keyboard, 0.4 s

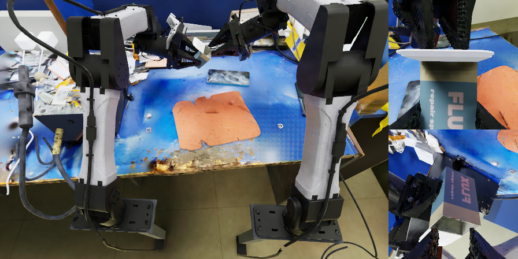R 47 371 510, -88 47 0, 21 39 -90, 29. L 1 408 518, 96 22 -18, -20 9 -98, 37. Camera 562, -2 85 53, 100 3 0

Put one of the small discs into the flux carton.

R> d34 f2 s14 i4 q2 l7 z6 L> x3
